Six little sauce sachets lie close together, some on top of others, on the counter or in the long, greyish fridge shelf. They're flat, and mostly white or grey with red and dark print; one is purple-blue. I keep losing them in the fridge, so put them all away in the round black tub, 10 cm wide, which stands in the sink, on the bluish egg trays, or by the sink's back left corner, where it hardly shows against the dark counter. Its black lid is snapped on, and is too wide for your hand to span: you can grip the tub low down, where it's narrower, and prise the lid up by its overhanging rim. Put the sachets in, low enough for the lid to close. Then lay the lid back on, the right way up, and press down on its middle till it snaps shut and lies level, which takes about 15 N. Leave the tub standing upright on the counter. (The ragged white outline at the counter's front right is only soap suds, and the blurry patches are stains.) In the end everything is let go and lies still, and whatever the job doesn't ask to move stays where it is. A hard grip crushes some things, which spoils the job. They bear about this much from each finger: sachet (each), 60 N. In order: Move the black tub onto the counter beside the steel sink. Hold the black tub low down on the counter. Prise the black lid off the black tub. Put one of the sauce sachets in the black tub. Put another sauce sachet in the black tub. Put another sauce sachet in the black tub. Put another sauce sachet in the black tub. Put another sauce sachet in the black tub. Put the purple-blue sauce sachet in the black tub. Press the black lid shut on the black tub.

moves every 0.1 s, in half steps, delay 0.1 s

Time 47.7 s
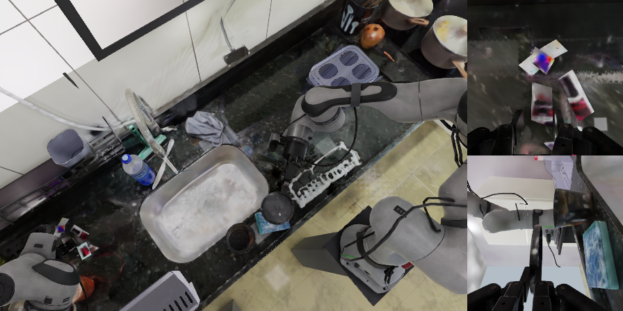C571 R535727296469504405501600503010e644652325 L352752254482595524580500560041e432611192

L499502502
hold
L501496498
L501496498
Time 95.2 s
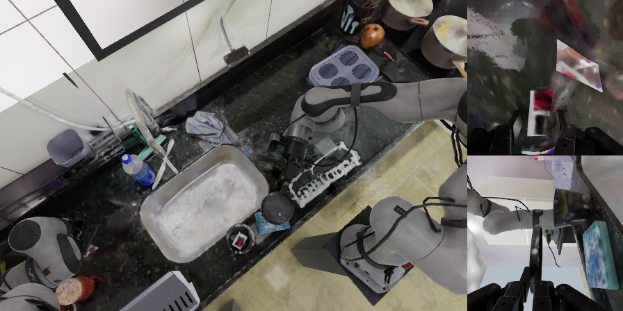C571 R535727296469504405501600503010e644652325 L358757267481598507463500407045e431617200

L497502500
hold
hold
hold
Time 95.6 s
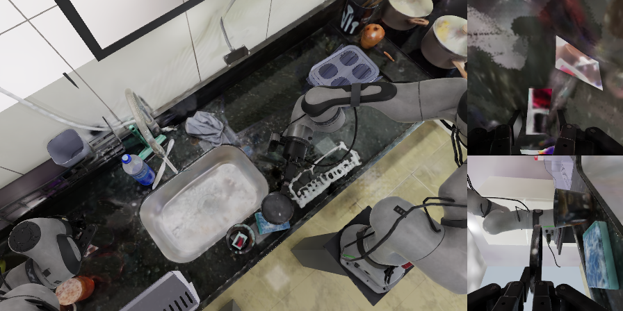C571 R535727296469504405501600503010e644652325 L357758267481598508463500407045e431617200

hold
hold
hold
hold
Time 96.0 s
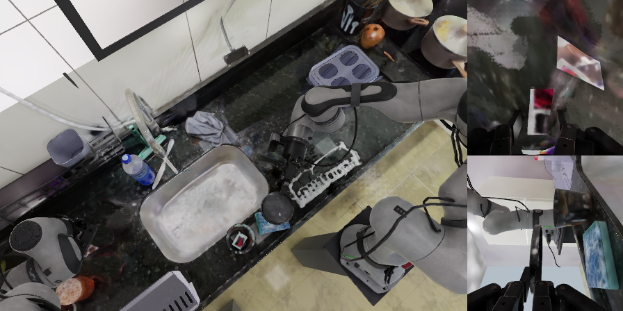C571 R535727296469504405501600503010e644652325 L357758267480598508463500407045e431617200

hold
L501498498498500499460
L501498498498500499460
L501500498498500499460
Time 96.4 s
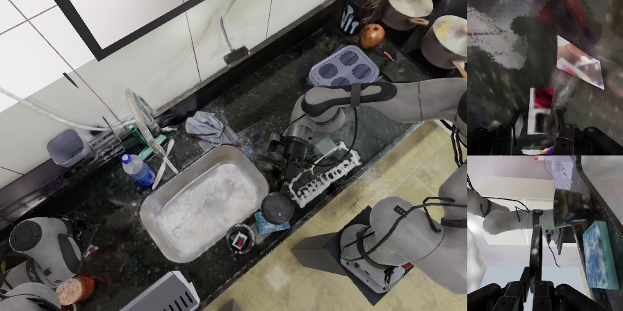C571 R535727296469504405501600503010e644652325 L357758267480598508463500407038e431617200

L502502497498500499467
L502502497498500499474
L504502498498500499475
L504502498498500499475
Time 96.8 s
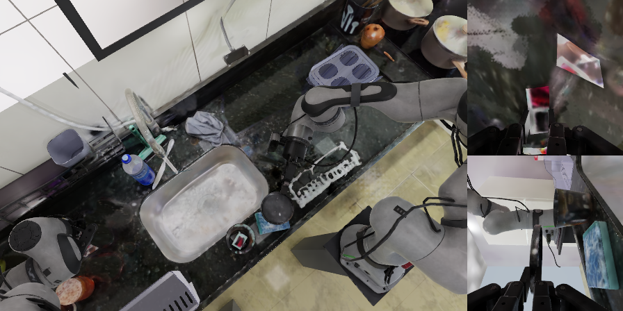C571 R535727296469504405501600503010e644652325 L357757267480598508463500407024e431617200

L505502497498500499476
L505502497
L504502498
L505502497
L505502497
L514472496
L523440493
L552430490
L576426489
L596434485
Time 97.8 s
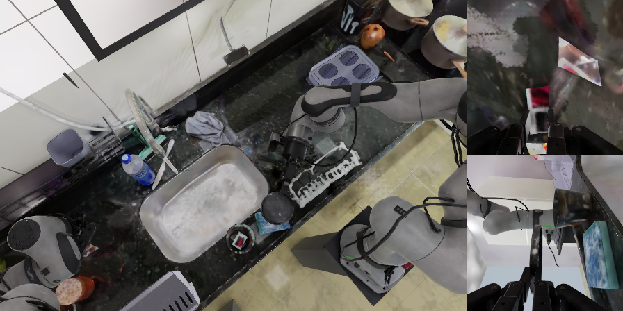C571 R535727296469504405501600503010e644652325 L359753268480598508462500407024e434615199

L609444482
L612452482
L610456480
L581462482
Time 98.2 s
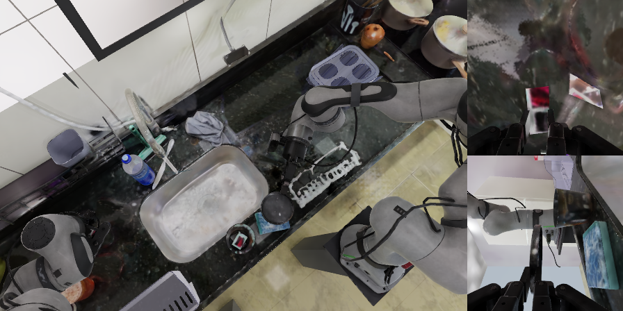C571 R535727296469504405501600503010e644652325 L374748267481598507461499408024e442607197

L578462483502494501490
L579464484503492500490
L588464486503490500490
L570468489503492500490
